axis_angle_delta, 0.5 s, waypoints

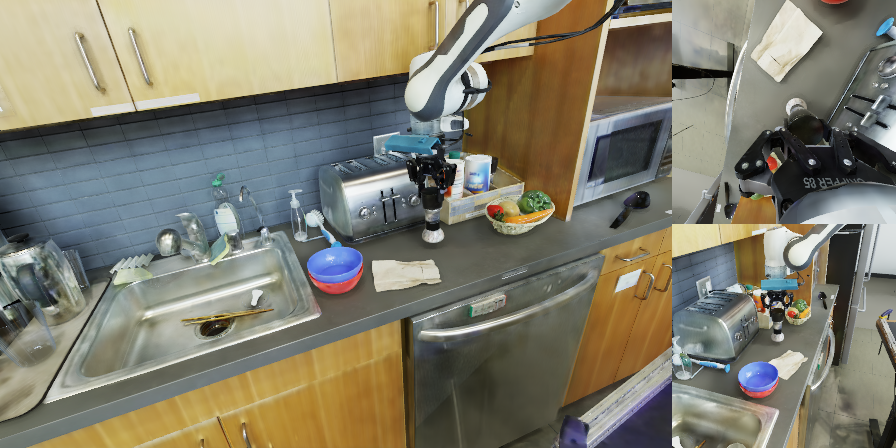R 605 28 160, -1 -3 -100, 98 19 -2, 56. Camera -24 598 493, 83 -37 -42, -46 -88 -12

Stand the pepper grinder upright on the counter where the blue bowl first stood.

position: 0.8 1.1 -3.0; rotation: 0.94 -0.32 -0.11 1.7; gripper: 1.6
